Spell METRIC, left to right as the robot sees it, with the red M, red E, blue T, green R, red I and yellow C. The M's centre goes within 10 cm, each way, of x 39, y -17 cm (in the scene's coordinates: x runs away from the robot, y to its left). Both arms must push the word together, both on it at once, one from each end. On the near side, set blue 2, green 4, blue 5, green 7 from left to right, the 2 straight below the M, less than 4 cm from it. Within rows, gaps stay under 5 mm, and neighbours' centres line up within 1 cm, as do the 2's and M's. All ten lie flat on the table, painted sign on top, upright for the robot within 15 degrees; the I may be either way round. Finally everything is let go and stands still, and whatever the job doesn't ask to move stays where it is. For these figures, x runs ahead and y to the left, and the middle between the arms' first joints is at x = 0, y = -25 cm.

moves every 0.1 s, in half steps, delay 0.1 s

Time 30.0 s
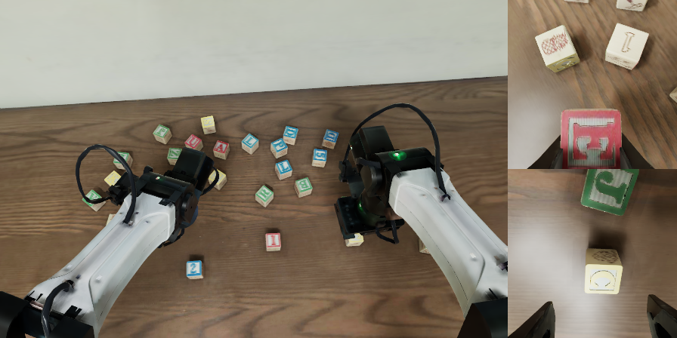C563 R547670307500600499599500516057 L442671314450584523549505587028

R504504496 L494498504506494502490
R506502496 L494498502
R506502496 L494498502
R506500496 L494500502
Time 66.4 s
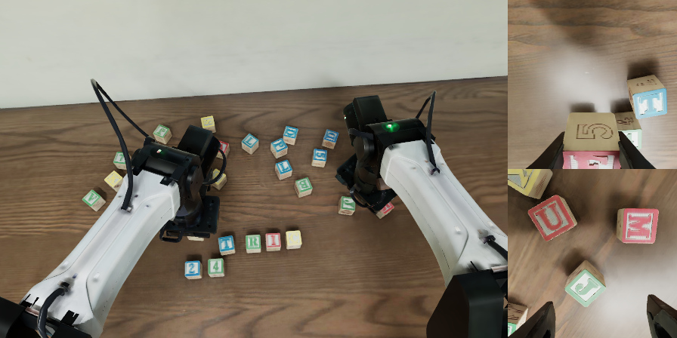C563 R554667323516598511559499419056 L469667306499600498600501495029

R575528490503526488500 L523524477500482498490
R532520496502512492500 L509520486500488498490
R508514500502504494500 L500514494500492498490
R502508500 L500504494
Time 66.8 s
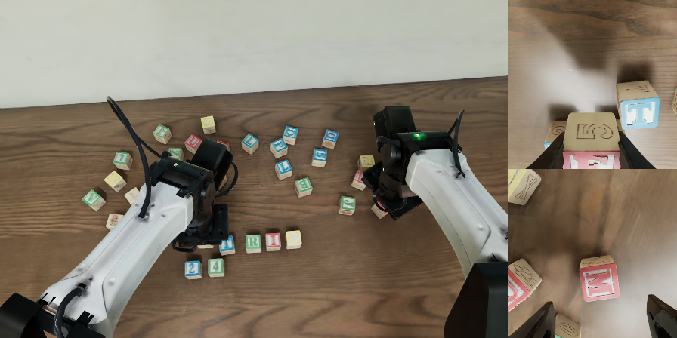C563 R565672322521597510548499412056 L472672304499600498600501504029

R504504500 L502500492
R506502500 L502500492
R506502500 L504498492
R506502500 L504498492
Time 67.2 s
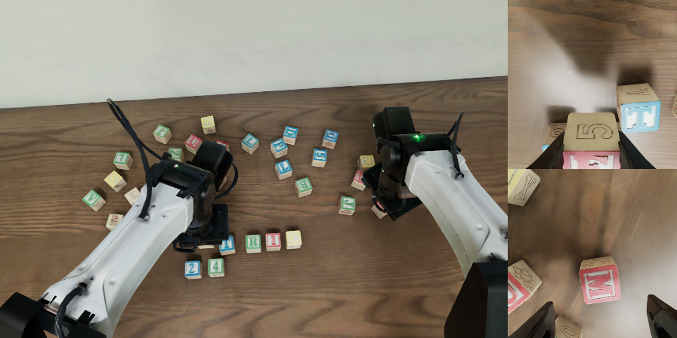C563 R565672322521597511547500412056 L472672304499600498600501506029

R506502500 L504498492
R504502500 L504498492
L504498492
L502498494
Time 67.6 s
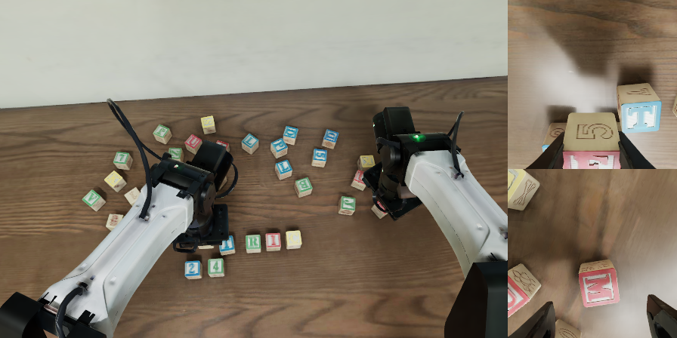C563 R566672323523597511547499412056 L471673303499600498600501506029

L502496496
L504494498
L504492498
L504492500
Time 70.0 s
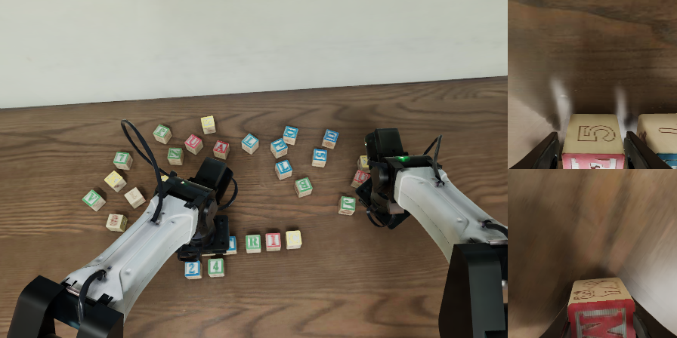C563 R565685322522597512558497419030 L471684302499600498600501506042

R500400532514498505490 L506414526510502495500
R500376534518498503490 L505394524510504495500
R500362530518498503490 L503378522512504495500
R470366536518480505490 L490396537514506495515
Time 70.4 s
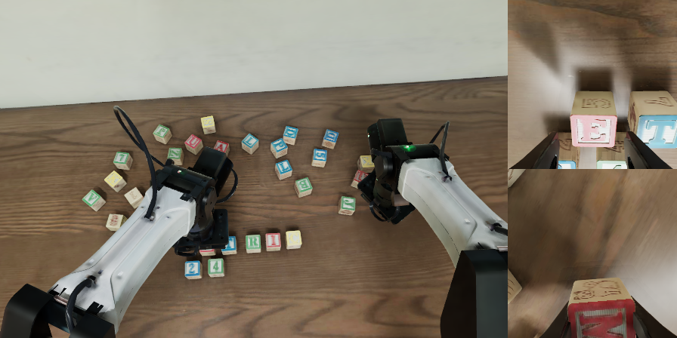C563 R565679322522597510558495419030 L471677303499600496600502506042

R439380543520460505490 L475420551514506497515
R391418548514426507490 L451444579520510499508
R349446547506398506490 L436458600526514500500
R315452541504374506490 L421474612526518502500
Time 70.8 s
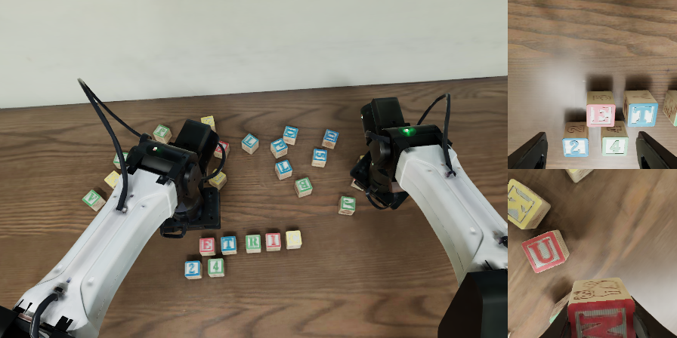C563 R556666327518597518574499433030 L467663311502600504600498505056

R302462531502360504490 L409488611526522506500
R295474508500354502490 L406492609528524506500
R292476492502350502490 L404492605528526506500
R291478470504348504490 L404492601528528504500
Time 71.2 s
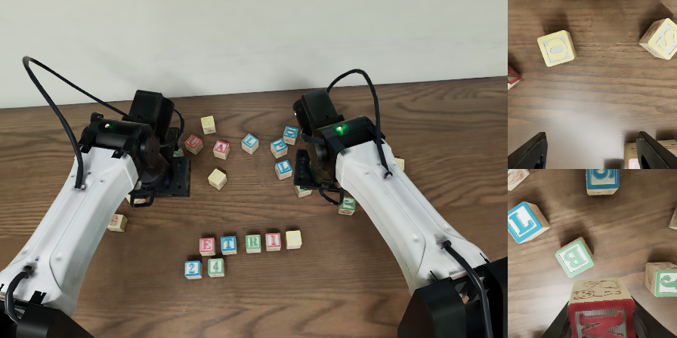C563 R524663330502597524600499496030 L453660328503598519600497499057

R292480454504348506490 L406498597526528500500
R298484432504348506490 L407504589526528500500
R300488418504348508490 L407508585528528500500
R315494401504350508490 L410512575526528498500
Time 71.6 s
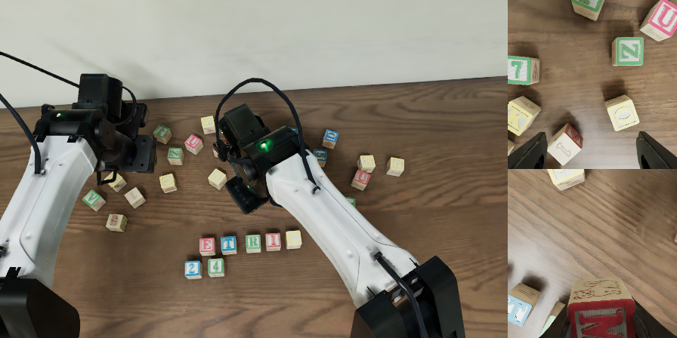C563 R492664322485597517575500566030 L436660344505594534600498491057

R326496392503352510490 L410514569526528498500
R361494402503374512490 L427528548518526497500
R390490420505396514490 L446538527512524497500
R437512450501432512490 L477546515506520496500
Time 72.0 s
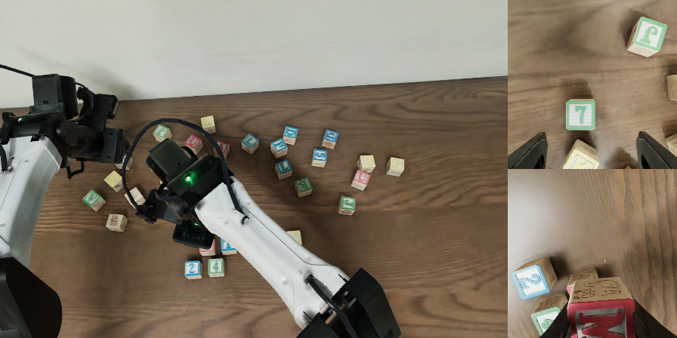C563 R468667306478598503520502598030 L422663353508589544599499484057

R468536472498460508490 L494556506502516496500
R492534496498484504490 L506556498496510498500
R508528506498496500490 L508548498494504500500
R508512506 L504530500
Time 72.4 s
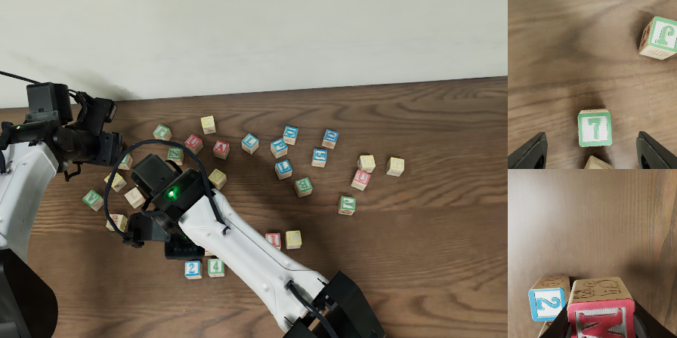C563 R461671301476597498494500600030 L418668355511587548598499479057

R504502504 L504520500
R504502502 L502520500
R504502502 L500520500
R504502502 L500520498
R504500502 L500520498
R504500502 L500520498
R504500502 L500520500
R504500502 L502520500
L502518500
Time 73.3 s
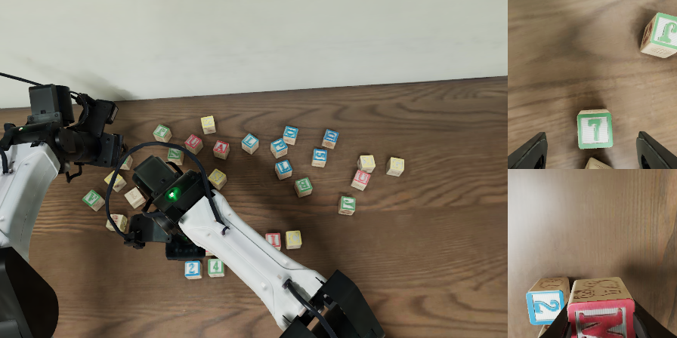C563 R461672301476597498494500600030 L418670355512587547598499479057

L500516500
R502500502 L500514500
L500514500
R502498502 L500514500
L500514500
L502514500
L502514500
R502498502 L500514500
R502498502 L500514500
L500514500
L500512500
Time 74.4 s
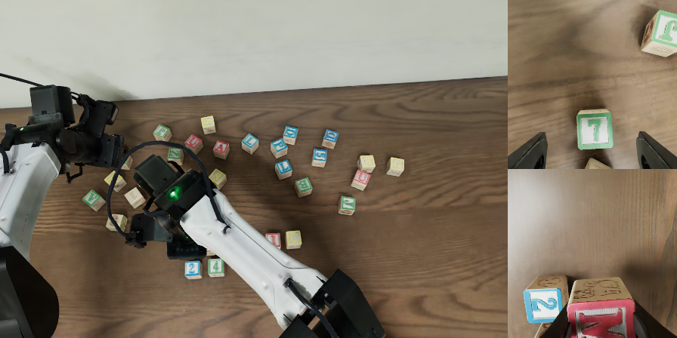C563 R462672302476597498493500600030 L418671355512588547598498479057

L500508500
hold
hold
hold
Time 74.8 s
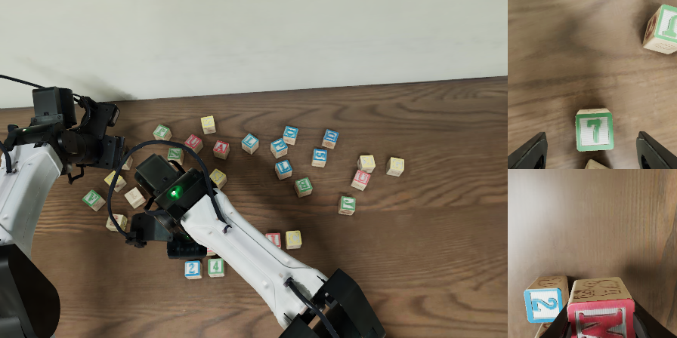C563 R461672302476597498493501600030 L418672355512588546598498479057

hold
R502528500 L502504500504492502500
R502554500498502498490 L506510500506484504500
R506574496 L505548490496484504500
R506576496 L507562490494488502500
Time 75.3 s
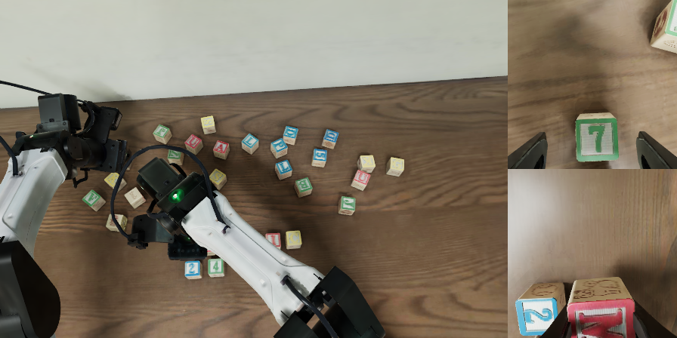C563 R461677302475597498493500600030 L418677355510588547598499481057

R504556498 L502540498498492500500
R502532500500500500490 L498530496498496498500
R500512502 L498512496
R502504500
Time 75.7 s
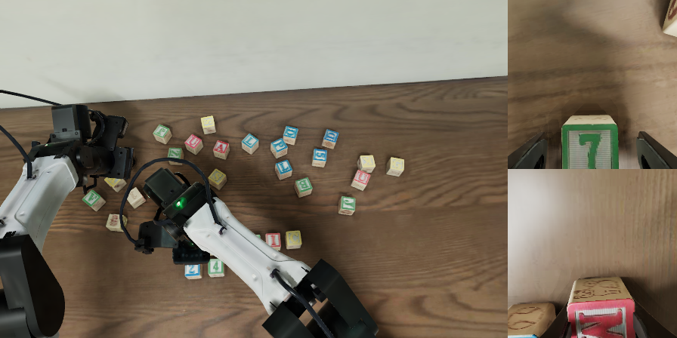C563 R461685302475597497493501600030 L419683354509588547598500482057

R504504498
R504504498
R504502498
R504502498
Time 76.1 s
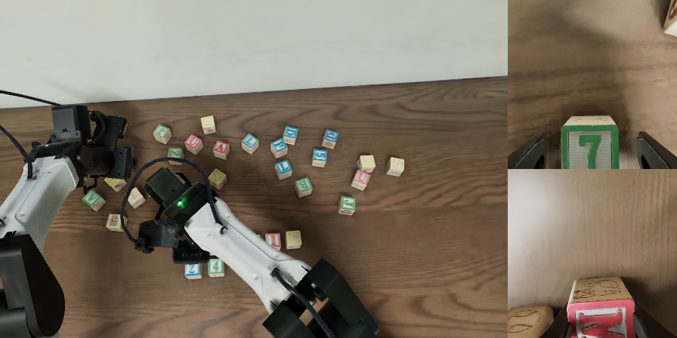C563 R461685302474597497493501600030 L419683354509588547598500482057

R504502498 L500496500
R504502498 L500496502
R504502498 L500494502
R504502498 L500494502
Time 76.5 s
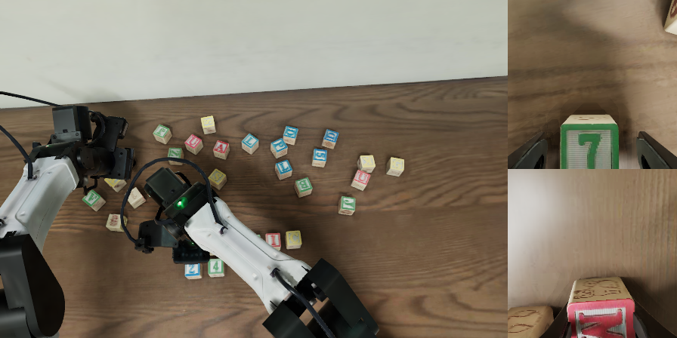C563 R461685302474597497493501600030 L419684354509588547599499483057

R504502498 L500494502
R504502498 L500494502
R504502498 L500494502
R504502498500500496514 L500494502500498500460
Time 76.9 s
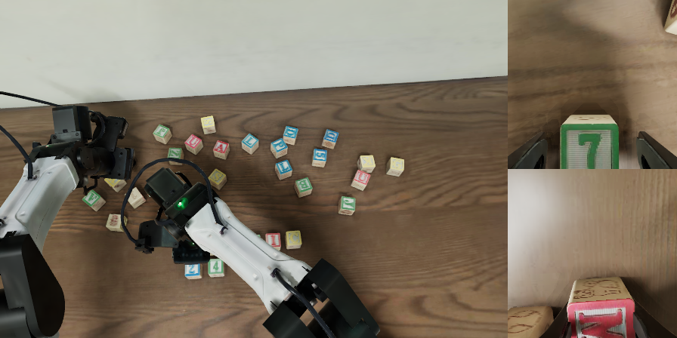C563 R461685302474596497493501600030 L419684354509588547599499483057

R504502498500500496512 L500494502500498498460
R504502500500500498509 L498494502500500500479
L498494502500500500487
L500494502500500500487
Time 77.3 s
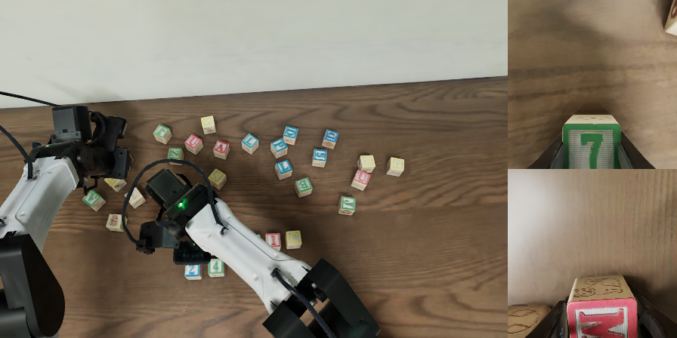C563 R461685302475597497493501600042 L419683354509588547599499484029

L500494502500500500487
R494472506504500502500 L500494502
R487444513508500506500 L500494502
R485424515510500507500 L500494502
R481404519510500509500 L500494504
R477378525511502511500 L499466510506500500490
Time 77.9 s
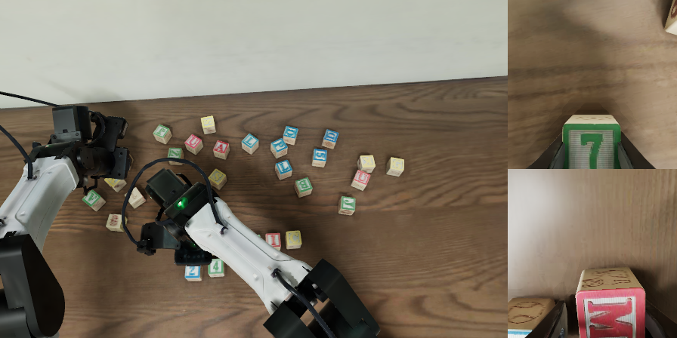C563 R462684301477597495493503600042 L419683354509588546599499484029

R479366523513502513500 L497440518512500501490
R495376544513518513515 L497422520512500503490
R514390563511536513515 L497404522512500503490
R548404603513566513507 L499382522514500503490
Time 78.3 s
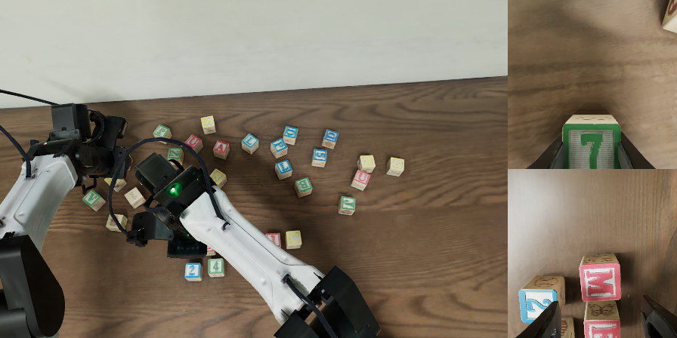C563 R462672303476597496496503600053 L419682353509589544599498484029

R579420631513590513500 L499368520516500503490
R604428640513608513500 L530386506512500503490
R614424645517616515500 L558402495510500503490
R629430632517620515500 L609414486512498501490
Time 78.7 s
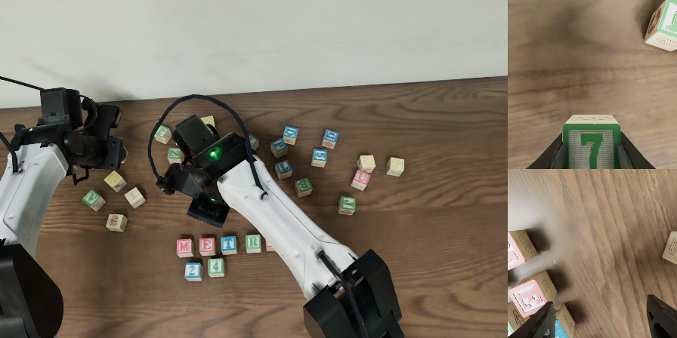C563 R476667321476596510538500593056 L421672353509590544599498484029

R639442622515620515500 L645426478512494501490
R656456609515622513500 L667440456510488501490
R668464602515622511500 L668450440508484498490
R679468587518622507500 L655456421508480498490
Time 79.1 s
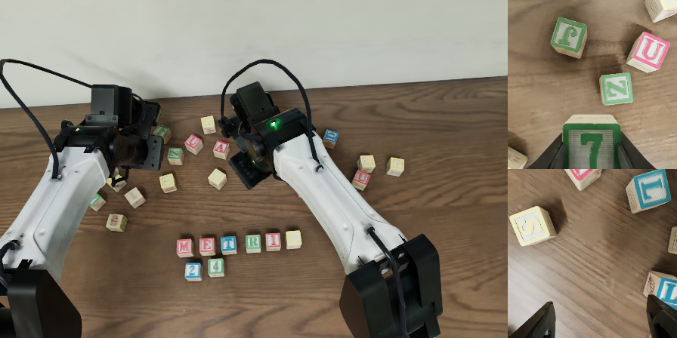C563 R499665341483595528583498555056 L446665348509589545598499483029

R686468579522620507500 L641460414508476498490
R663472560522604505500 L626464401508474498490
R638476544520588503500 L618468397510474499490
R585488525516560501500 L605476388510474499490
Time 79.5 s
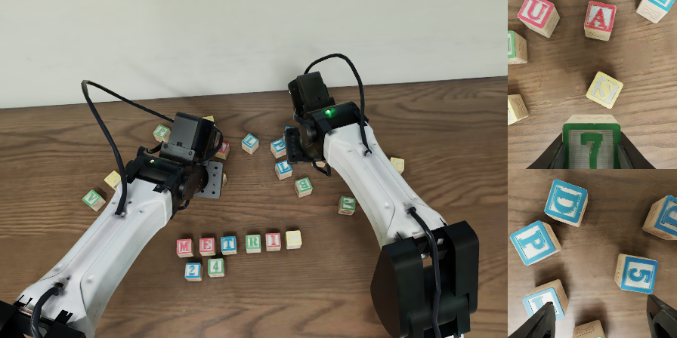C563 R528669351502593537600497502056 L473663332506589545599500487029

R543500517514538501500 L595478383510474499490
R507504510508516502500 L577488374508474498490
R489500509506504504500 L564492367506474500490
R487492511506502502500 L547500385508474498490
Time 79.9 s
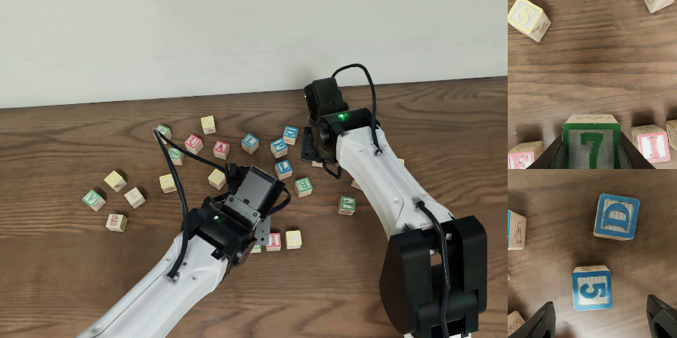C563 R535673353509592538599497484056 L492664310502589545600501493029

R489492509506502502500 L538504406512476495490
R494494508 L515526441510478497490
R494494508 L500544464506482500490
R494492506 L491530489506486502490
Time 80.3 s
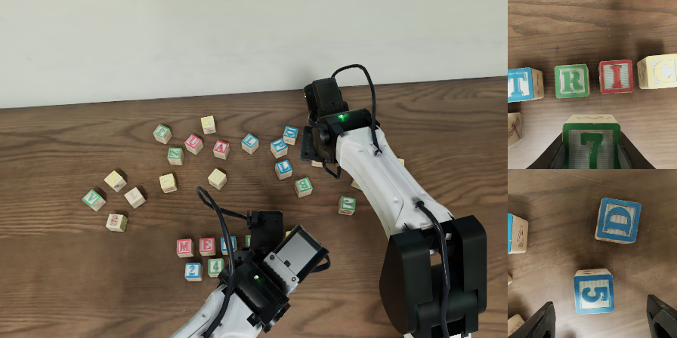C563 R535674353509592539599498484056 L500669293499589546600501500029

R494490508 L486518503506490502490
R494488508 L490510505506494502490
R493486510 L490508501504496504490
R493486510 L490508501
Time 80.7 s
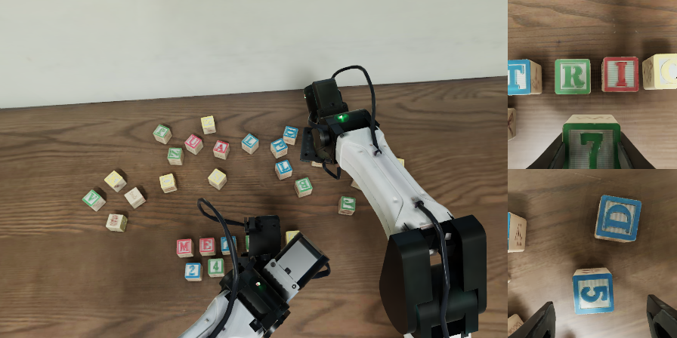C563 R535674353509592538599498484056 L499671293498588547600500504029

R493486510 L490508501
R493486510 L490508501
R493486510 L490508499
R495488510 L490508499
R493486510 L490508499
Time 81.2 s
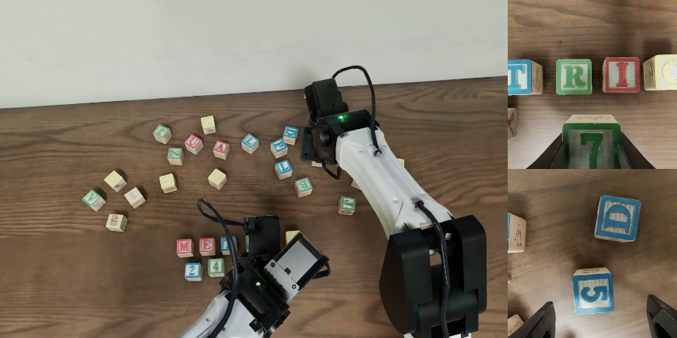C563 R535674353509592538599498483056 L499671293498588547600500505029

R496488508 L490508499
R496488508 L490508499
R496488508 L494506502
R496488508 L496504502
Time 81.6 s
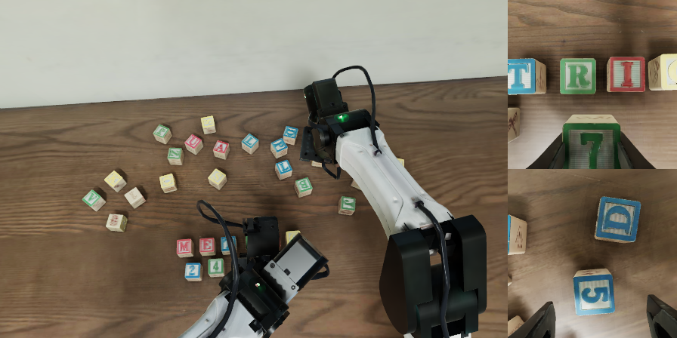C563 R535674353508592539598498482056 L498671293497588548600501505029

R496488508
R496488508
R496488508
R496488508
R494522504500492500500 L500524498
R494558500498486500500 L500546496498500502490
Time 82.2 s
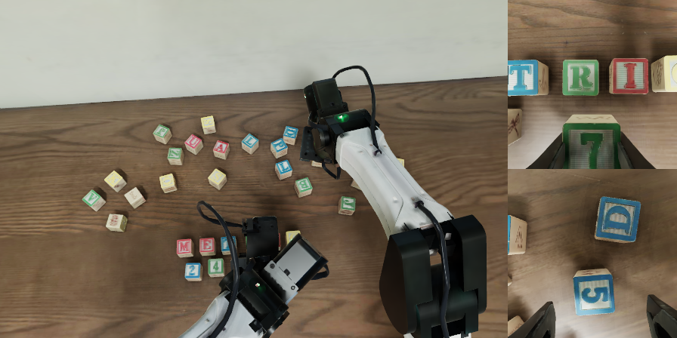C563 R535674354508592539598499482056 L498672293496587549600501505029

R496576492494488500500 L496562492496500504490
R499592478486490497500 L498562492
R503564484490496497500 L502536498
R505536490496498500500 L506516500500502498490
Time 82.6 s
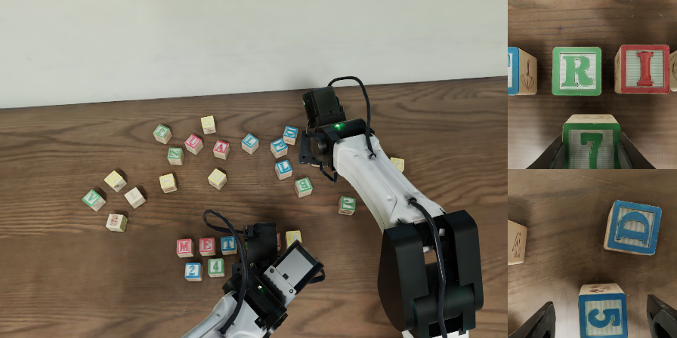C563 R534680355507591542599499485056 L498681293495588547600502506029

R502520492 L506500502
R503518490 L504498500
R503516488 L502498498
R503516490 L504496498
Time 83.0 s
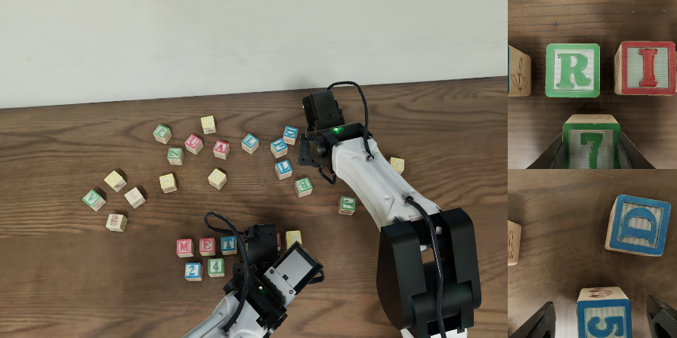C563 R534682355507590542599500485056 L498683293496588548600502506029

R503516488 L504496498
R503514490 L504496500
R503514490 L504496500
R503514490 L504496500
R503514490 L504496500
R503514490 L504496500
R503514490 L504496500
R503514490 L504496500
R503514490 L504496500
R500510492 L504496500
R500506496 L504496500
R500504498 L504498500
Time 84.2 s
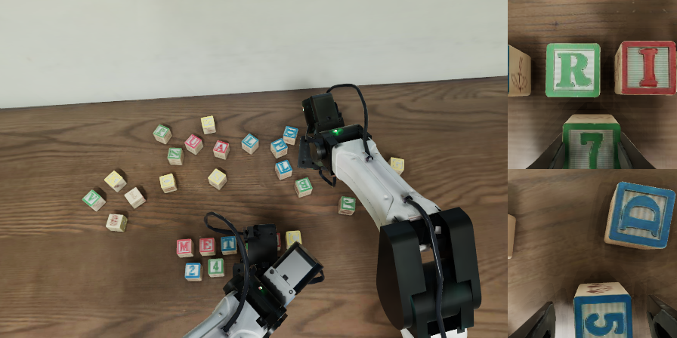C563 R534683354507591541599499486056 L498683293496588548600502506029

L504496500
L504498500
L504498500
L504498500
L504498500
L504498500
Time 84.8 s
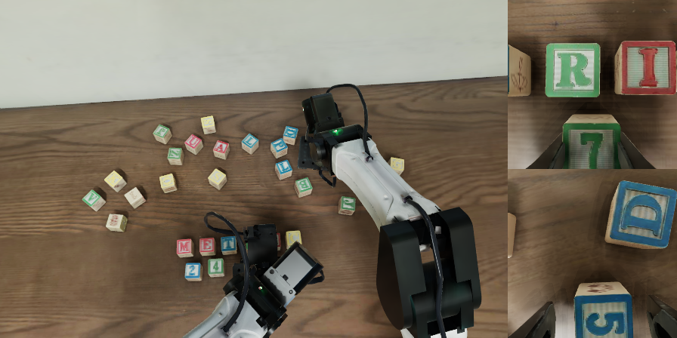C563 R534683354506591541599499486056 L498683293496588548600502506029

R500502498498500500460 L502496500500500500514
R500502498498502500460 L502496500500500500514
R500502500500502500480 L502496500502500500510
R500502500500502500485 L502496500
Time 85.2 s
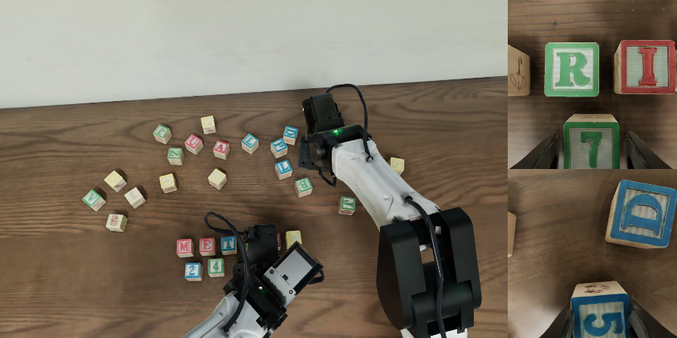C563 R534683354506591541599499486030 L498683293496588548600502505042

R502502500498502500485 L502496500
R500502500498502500485
L508474506504500496500
L513452513506500492500
L515434513506500492500
L519416517508500492500
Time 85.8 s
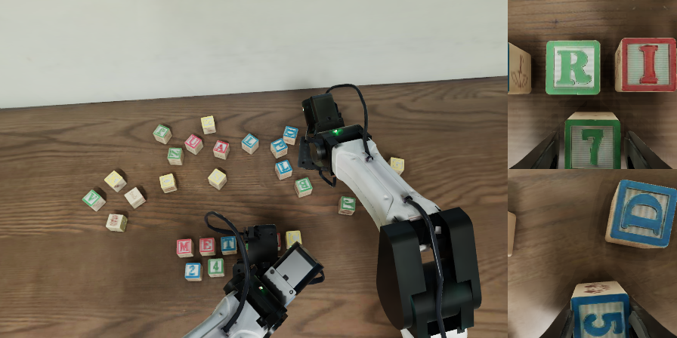C563 R534683354506591541599499486030 L498682293495588547600502505042

L517400515508500492500
L511396513508500492500
L505404520506510492469
L500414532506518492469
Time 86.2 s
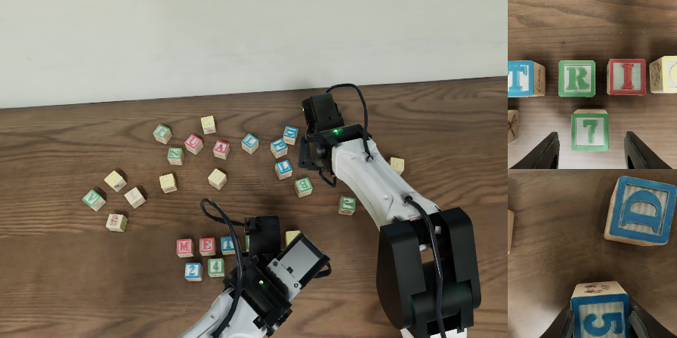C563 R534683354507591540599499486030 L499671294496588548600502505034

L485444543504536496485
L467468554504548498500
R500472508506500500490 L456476562506564500500
R497446516512500503490 L451482551504576504500
